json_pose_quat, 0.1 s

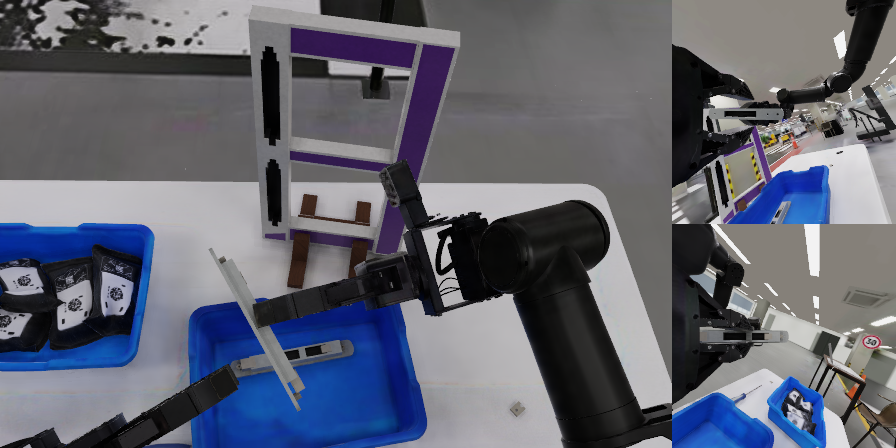R 432 32 321, -25 97 -5, 41 6 -91, 20. L 368 73 297, 48 -86 16, 41 6 -91, 50. Camera 147 8 918, 55 -8 -83, -4 -100 6
{"right": {"position": [0.432, 0.032, 0.321], "rotation": [0.686, -0.684, -0.240, -0.056], "gripper": 0.020}, "left": {"position": [0.368, 0.073, 0.297], "rotation": [0.330, -0.036, 0.647, -0.686], "gripper": 0.050}}

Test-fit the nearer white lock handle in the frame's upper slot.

{"right": {"position": [0.433, 0.032, 0.324], "rotation": [0.687, -0.683, -0.241, -0.059], "gripper": 0.000}, "left": {"position": [0.367, 0.073, 0.296], "rotation": [0.330, -0.034, 0.649, -0.684]}}
